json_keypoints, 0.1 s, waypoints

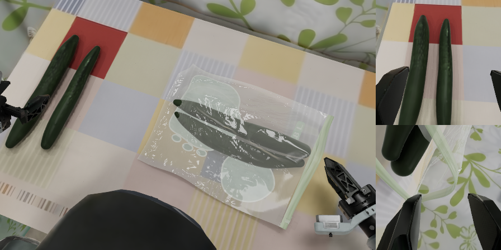R 326 -206 101, 65 72 -25, -4 36 93, 42. L 225 351 167, 81 3 -58, 4 -100 0, 74. Camera 101 -15 690, 32 13 -94, 38 -92 0
{"right": {"points": [248.9, -292.1, 130.7, 327.7, -216.8, 71.8, 325.2, -194.5, 129.3]}, "left": {"points": [127.4, 346.7, 236.3, 227.0, 303.5, 166.8, 223.0, 397.9, 166.4]}}

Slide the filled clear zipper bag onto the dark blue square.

{"right": {"points": [225.4, -314.6, 146.4, 305.2, -239.0, 85.1, 300.0, -213.8, 156.0]}, "left": {"points": [126.6, 346.1, 235.3, 226.4, 302.4, 165.9, 222.3, 397.7, 165.6]}}
